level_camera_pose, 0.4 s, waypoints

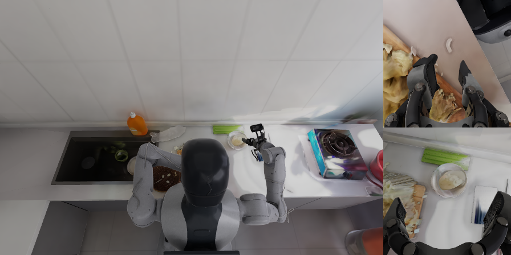R 382 1087 610, -21 59 78, 97 2 25, 121. L 94 1303 356, 14 99 -9, -55 0 -84, 29. Camera 1379, 0 85 53, 100 0 0
R595772403479559578597502525121 L523826339514599491445500416029

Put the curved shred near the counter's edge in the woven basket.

L525842337514598490445499416031
